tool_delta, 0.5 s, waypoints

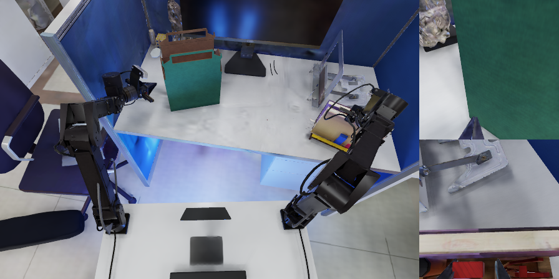R 544 676 490, 37 67 64, 85 2 -52, 29. L -226 744 698, 67 29 68, 72 -2 -69, 0. Camera 858, 1 86 50, 100 -1 0

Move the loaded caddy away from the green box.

R504496486500500498501 L501501500500500500501
